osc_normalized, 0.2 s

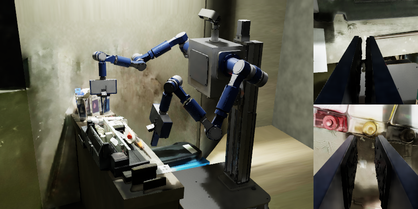R 578 -241 112, 5 16 -99, 99 -10 3, 14. L 447 278 105, 16 -23 -96, -2 -97 23, 3. Camera 940 1678 841, -32 -88 -34, -94 34 0

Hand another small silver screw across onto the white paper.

[0.070, -0.105, -0.169, -0.137, -0.076, 0.224, 0.70, -0.006, 0.206, -0.087, 0.185, -0.043, 0.026, 1.00]
